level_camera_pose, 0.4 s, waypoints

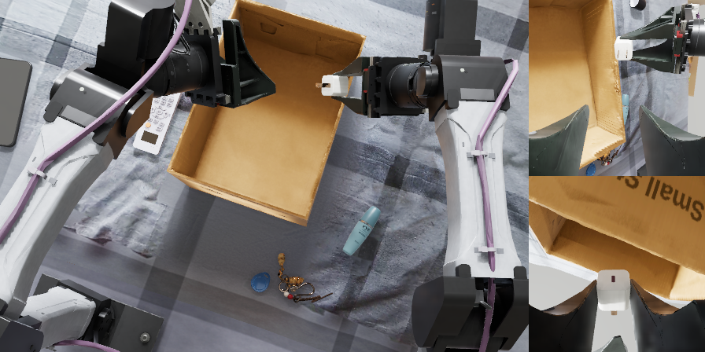R 116 800 282, -41 86 29, -2 31 -95, 29. L -13 718 259, 75 55 37, 66 -67 -34, 48. Camera 965, 0 98 18, 100 0 0
R529700321459586529498531405029 L497680315575555537566433466048

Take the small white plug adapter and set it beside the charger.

R521692321451581532492533406000 L502682316576555535565430470049
